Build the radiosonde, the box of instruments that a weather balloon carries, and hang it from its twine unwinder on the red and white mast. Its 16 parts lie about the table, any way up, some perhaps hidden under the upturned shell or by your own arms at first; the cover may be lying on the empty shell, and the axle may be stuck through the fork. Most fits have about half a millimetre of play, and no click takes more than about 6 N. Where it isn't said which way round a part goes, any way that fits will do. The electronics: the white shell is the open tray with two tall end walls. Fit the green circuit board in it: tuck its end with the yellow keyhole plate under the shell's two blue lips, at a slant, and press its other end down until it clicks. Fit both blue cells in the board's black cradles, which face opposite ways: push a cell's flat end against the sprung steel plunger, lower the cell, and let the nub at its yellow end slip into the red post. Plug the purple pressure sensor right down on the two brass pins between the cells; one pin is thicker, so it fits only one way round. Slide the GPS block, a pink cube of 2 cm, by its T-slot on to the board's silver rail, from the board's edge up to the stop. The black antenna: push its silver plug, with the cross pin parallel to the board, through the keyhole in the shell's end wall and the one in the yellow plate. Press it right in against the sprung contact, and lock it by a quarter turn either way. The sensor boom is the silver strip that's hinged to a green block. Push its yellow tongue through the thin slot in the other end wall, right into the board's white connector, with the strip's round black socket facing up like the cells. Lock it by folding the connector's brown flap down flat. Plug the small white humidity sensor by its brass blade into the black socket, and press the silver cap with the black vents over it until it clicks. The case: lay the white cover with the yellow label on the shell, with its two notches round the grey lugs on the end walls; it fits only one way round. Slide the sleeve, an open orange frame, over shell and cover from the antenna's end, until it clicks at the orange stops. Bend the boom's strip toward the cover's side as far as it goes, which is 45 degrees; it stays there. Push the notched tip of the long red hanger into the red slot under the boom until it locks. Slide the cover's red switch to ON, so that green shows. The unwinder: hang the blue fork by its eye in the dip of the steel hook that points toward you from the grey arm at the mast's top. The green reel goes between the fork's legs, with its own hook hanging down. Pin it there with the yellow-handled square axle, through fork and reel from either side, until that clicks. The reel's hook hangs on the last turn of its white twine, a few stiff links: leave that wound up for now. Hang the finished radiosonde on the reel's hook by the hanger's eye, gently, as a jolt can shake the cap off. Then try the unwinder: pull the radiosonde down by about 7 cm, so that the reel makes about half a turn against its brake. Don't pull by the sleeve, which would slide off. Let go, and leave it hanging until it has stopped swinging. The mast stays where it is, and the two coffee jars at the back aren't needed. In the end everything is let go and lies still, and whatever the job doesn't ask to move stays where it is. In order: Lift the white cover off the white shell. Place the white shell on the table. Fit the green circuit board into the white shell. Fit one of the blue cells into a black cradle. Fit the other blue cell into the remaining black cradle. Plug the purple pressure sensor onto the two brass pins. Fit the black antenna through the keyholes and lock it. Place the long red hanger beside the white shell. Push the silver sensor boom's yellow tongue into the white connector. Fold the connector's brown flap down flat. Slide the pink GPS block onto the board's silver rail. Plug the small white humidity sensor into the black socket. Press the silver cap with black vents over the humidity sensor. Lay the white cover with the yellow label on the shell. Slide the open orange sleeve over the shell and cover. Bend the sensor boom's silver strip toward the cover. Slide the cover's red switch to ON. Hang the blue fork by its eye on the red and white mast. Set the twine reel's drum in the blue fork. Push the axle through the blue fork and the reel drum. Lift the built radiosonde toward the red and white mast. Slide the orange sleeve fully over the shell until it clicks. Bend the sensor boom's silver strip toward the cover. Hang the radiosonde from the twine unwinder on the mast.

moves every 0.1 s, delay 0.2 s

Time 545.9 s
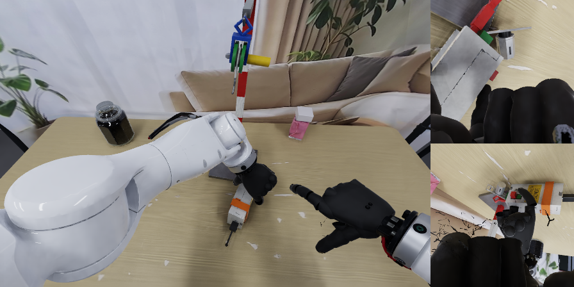C548 R556605295460591510524521405091e595574178 L527636332485590541583534457065e460554274

L497505497
L496504494
L497502495
L500501497500501500460
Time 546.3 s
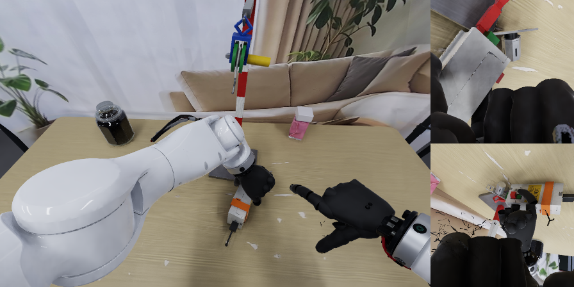C548 R556605295460591510524521405091e595574178 L526638332484590541583534457057e461555273

L500500499500500500460
L500500499500500500460
L500500499500500500460
L500500500500500500460
